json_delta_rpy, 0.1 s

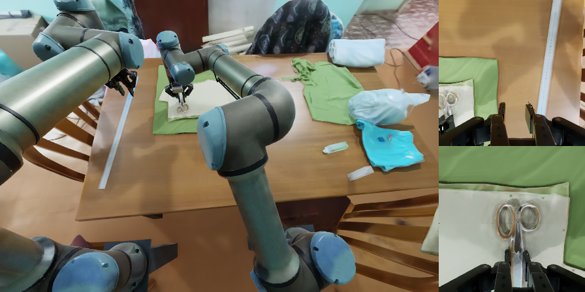R 702 116 36, 0 0 -100, -9 100 0, 18. L 607 304 200, 0 0 -100, -1 100 0, 31. Camera 73 0 757, 44 -7 -90, -8 -100 3

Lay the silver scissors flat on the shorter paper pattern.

{"right": {"position": {"x": 0.6, "y": 0.0, "z": -0.4}, "grip": 0.00}}
